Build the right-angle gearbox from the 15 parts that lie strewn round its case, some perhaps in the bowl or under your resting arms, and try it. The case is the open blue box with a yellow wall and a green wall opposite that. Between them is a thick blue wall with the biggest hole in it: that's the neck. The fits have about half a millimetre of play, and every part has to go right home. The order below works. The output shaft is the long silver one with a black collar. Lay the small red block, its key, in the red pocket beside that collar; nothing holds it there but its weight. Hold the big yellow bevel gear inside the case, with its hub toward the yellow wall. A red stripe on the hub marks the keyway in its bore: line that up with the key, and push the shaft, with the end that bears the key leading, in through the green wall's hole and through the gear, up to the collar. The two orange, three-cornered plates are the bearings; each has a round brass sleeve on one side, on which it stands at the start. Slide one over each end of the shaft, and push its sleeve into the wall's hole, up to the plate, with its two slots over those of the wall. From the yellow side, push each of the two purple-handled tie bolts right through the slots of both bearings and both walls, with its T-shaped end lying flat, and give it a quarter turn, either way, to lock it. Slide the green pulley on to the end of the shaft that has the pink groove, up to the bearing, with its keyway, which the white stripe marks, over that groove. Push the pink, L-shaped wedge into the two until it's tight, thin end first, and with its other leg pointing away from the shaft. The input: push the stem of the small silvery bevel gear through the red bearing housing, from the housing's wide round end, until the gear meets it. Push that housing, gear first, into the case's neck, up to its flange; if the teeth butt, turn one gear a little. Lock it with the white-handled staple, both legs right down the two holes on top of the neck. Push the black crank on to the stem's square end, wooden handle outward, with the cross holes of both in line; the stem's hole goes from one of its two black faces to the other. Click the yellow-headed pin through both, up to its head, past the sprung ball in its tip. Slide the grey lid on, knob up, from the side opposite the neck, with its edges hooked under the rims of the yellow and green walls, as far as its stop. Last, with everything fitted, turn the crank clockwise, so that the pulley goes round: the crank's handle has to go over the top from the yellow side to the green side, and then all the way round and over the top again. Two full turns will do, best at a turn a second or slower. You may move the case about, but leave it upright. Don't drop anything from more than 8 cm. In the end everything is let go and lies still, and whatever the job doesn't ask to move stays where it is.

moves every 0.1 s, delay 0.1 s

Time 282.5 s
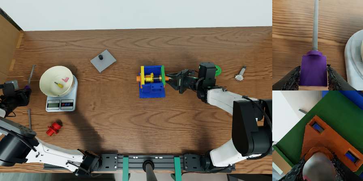C571 R532676329419541542500572431027 L358675317503561579600492502026

L550435517508528505490
L556443518509532506490
L560448518511534507490
L563453518512536507490
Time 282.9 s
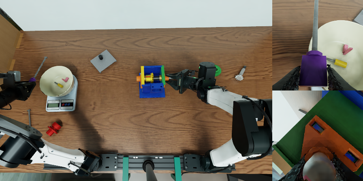C571 R532676329419541542501572431027 L379659321530561573595487472026

L565457518513536507490
L565465518514537506490
L566474517513536504490
L565484518513536502490
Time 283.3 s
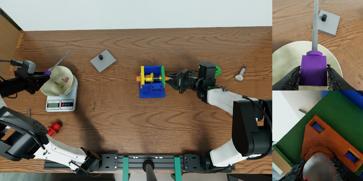C571 R532676329419541542501572431027 L399650325552560561581489442026

L566494518511536500490
L565503517510535499490
L565507516510534499490
L562514515511532499490
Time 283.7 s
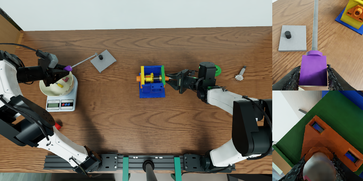C571 R532676329419541542501572431027 L426650329574557535548491413026

L560521514511531499490
L553534512507527497490
L546543510502524496490
L532554507501517496490
